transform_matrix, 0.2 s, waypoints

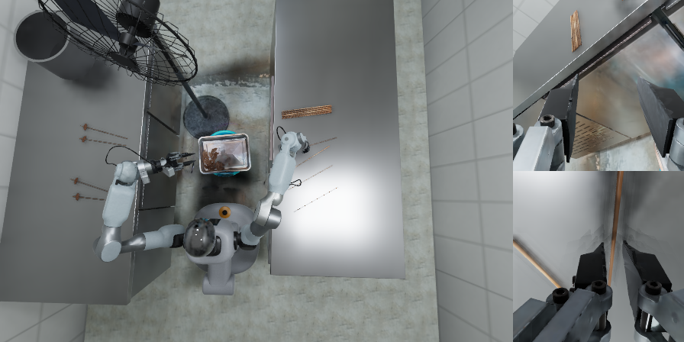R 542 -542 810, 16 -47 -87, 95 31 0, 12. L 421 68 997, 32 -90 -31, -70 0 -72, 39. Camera 238 -254 2109, 11 1 -99, 3 -100 0
right matrix: -0.270 0.950 0.158 0.542 0.827 0.313 -0.467 -0.542 -0.493 0.005 -0.870 0.810; gripper: 0.012
left matrix: -0.645 -0.696 0.316 0.421 -0.440 0.001 -0.898 0.068 0.624 -0.718 -0.307 0.997; gripper: 0.039

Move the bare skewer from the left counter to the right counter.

right matrix: -0.265 0.951 0.158 0.540 0.829 0.308 -0.467 -0.542 -0.493 0.007 -0.870 0.810; gripper: 0.013
left matrix: -0.645 -0.693 0.321 0.422 -0.446 0.001 -0.895 0.067 0.620 -0.721 -0.310 0.997; gripper: 0.040
